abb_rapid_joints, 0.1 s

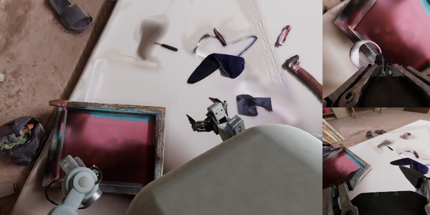R joints -115 70 29 123 12 -13 4, 296 -222 221, 81 10 -58, 14 -99 2, 101. L joints 63 -40 17 -111 -102 20 -66, 284 230 101, 20 6 -98, 26 -97 0, 3. Camera 98 35 1180, 26 -14 -96, -48 -88 0
T_ROB_R: MoveAbsJ [-115.3,70.4,28.7,123.2,12.1,-13.1,4.1], vmax, fine, tool0;
T_ROB_R: g_MoveTo 101.4;
T_ROB_L: MoveAbsJ [63.0,-39.8,16.6,-111.4,-101.8,20.1,-66.4], vmax, fine, tool0;
T_ROB_L: g_MoveTo 3.4;

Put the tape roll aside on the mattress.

T_ROB_L: MoveAbsJ [67.6,-34.1,15.7,-113.8,-101.2,17.7,-61.9], vmax, fine, tool0;
T_ROB_L: g_MoveTo 0.0;
